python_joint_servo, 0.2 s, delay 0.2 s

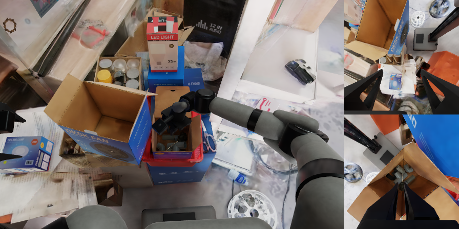R joints -43 23 -64 -86 -19 5 -74, 399 34 237, -26 24 -93, 74 67 -3, 13. L joints -65 115 -68 -104 30 -29 -71, 273 420 522, 18 -41 -89, -98 -6 -17, 89. Camera 44 49 1023, 48 -3 -87, -5 -100 0
right.servo_j([-0.758, 0.396, -1.113, -1.497, -0.326, 0.090, -1.298])
right.gripper.move(0.013)
left.servo_j([-1.136, 2.016, -1.179, -1.815, 0.520, -0.510, -1.232])
left.gripper.move(0.089)

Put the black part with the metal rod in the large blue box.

right.servo_j([-0.645, 0.330, -1.110, -1.354, -0.423, 0.001, -1.198])
